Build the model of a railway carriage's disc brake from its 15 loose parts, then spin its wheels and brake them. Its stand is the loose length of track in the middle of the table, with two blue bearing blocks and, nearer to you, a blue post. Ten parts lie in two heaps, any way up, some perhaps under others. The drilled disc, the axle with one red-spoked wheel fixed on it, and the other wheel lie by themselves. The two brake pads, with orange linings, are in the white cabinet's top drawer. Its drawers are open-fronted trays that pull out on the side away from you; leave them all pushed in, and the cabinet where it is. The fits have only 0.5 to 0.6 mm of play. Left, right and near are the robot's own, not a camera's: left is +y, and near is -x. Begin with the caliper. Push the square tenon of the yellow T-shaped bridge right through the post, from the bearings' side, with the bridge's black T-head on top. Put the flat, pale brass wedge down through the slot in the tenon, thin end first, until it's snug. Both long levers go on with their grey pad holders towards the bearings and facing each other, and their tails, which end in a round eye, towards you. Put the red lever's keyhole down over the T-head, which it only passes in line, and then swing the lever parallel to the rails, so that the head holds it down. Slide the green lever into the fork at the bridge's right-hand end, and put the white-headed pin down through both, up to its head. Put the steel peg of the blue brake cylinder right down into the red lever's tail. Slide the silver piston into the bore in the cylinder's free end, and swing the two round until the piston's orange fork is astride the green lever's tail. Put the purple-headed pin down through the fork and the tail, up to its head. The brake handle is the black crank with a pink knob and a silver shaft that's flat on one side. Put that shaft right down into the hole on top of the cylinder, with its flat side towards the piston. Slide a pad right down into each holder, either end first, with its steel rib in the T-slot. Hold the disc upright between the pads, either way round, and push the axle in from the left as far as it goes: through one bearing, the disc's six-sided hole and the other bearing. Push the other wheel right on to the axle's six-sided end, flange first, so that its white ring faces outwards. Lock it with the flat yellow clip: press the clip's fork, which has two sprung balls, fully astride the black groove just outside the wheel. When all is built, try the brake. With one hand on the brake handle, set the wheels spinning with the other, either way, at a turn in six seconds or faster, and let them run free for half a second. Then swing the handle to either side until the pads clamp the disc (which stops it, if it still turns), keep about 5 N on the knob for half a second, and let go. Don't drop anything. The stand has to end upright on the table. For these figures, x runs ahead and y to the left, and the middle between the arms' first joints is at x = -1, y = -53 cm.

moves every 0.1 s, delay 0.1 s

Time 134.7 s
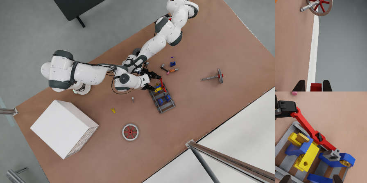C580 R526814310554584505572457445054e395701310 L549841338595504469504400501040e552752399

R455521502525530519500 L498498501
R447522501527536524500 L496496502
R441523501526541527500 L489496505
R440522501526545529500 L482496508
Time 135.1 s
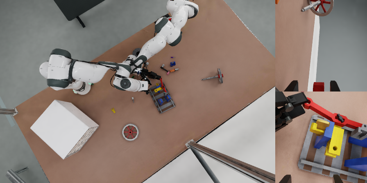C580 R514822311538591514557489418054e393700312 L548841338595504468505400502042e551752399

R440521502523548531500 L476496511
R440522502521548533500 L473495514
R440522501518549535500 L476495514
R441522500516549536500 L480495512
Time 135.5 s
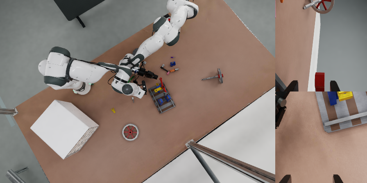C580 R494831313512596526502526404054e391699313 L539841340594504466505400502042e546754400

R442523499513549538500 L490496509
R443525499510548540500 L497497507500497499500
R449525499507542538500 L502497506500497499500
R455526499506538536500 L504497505500497499500
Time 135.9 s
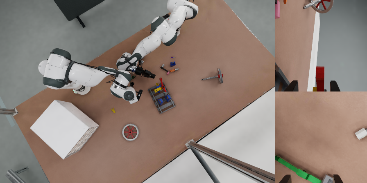C580 R478837313493594534452527417054e392700310 L537841341594504466505400502042e544755401

R466521499504528528500 L504496505
R476516499503521522500e514510472 L504496505
R487510499501512514500 L503496504
R495504498499505509500 L502498503
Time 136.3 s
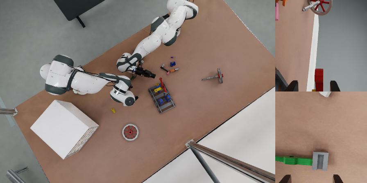C580 R468843313483589543427517434054e394702303 L537840342595503468504400502042e544756401

R499501498498501506500 L501499502
R501499498498500505500
R500499497498500505500
R500500496498499505500
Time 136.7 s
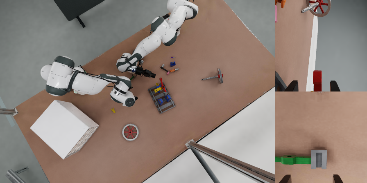C580 R468843313481589542425515435054e395702302 L537840342595503468504400502042e544756401

R501500496499499503500
R501501498
R501502500
hold
